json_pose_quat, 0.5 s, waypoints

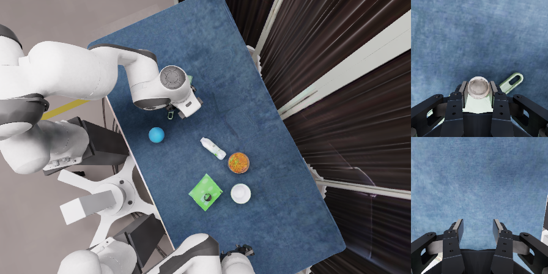R 415 -353 170, 0 0 -100, -100 0 0, 43. L 470 205 60, 0 0 -100, -97 -26 -1, 30. Camera 453 -58 1165, 4 9 -99, 91 -41 0
{"right": {"position": [0.415, -0.353, 0.170], "rotation": [0.002, -0.709, 0.705, -0.001], "gripper": 0.043}, "left": {"position": [0.470, 0.205, 0.060], "rotation": [0.003, -0.793, 0.609, -0.001], "gripper": 0.030}}

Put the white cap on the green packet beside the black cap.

{"left": {"position": [0.439, 0.028, 0.131], "rotation": [0.001, -0.763, 0.647, -0.001], "gripper": 0.000}}
